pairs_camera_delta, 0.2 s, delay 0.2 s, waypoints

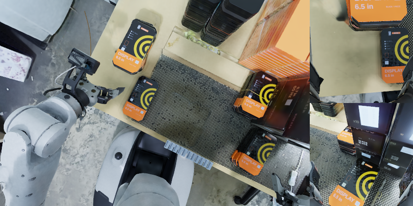R 408 203 507, 4 -98 22, 100 5 2, 121. L -154 -80 552, 38 -57 73, 87 49 -7, 121. Camera 708, 0 3 -100

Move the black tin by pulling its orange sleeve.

L: position x=+58 y=+66 z=+63 rotation rx=-10.1 ry=-7.3 rz=-0.7
